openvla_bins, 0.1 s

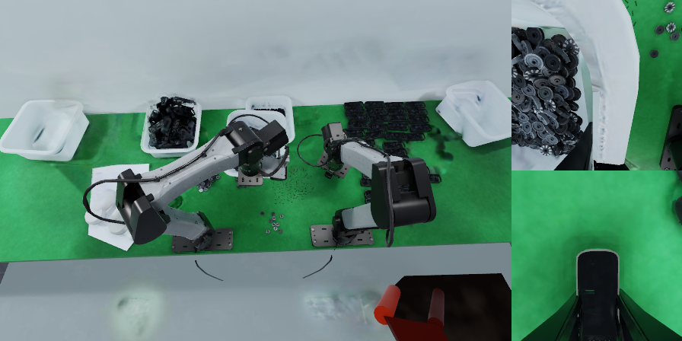R 286 -8 923, 22 20 95, 82 50 -29, 30. L -12 12 751, 2 26 96, -2 96 -26, 2. Camera 838, -2 -46 -89

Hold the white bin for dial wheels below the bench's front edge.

127 125 123 129 126 124 65 134 144 120 129 127 127 0
